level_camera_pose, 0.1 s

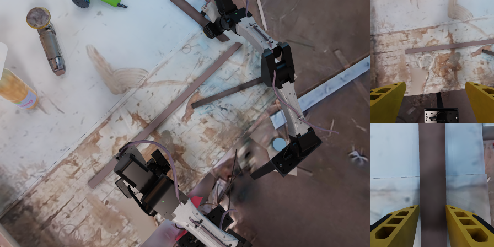R 108 1259 765, -37 86 35, 70 1 71, 38. L -133 959 124, -31 87 38, 77 0 64, 91. Camera 1276, 0 97 26, 100 0 0
R527815441463586535570501571038 L467740281469587538577500564091

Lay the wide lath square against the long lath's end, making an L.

R531815439465587535571500571000 L467740281468587538577500564092
